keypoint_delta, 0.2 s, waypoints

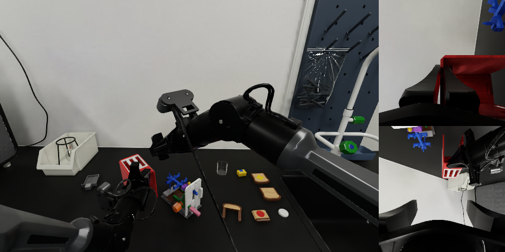R -44 215 398, -51 56 65, -78 3 -63, 85. L -135 362 470, 5 -3 100, 2 100 3, 4. Camera 531, 0 39 92, 100 0 0

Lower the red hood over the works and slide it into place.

R500500500503500503496500497 L504518498499500500501509500
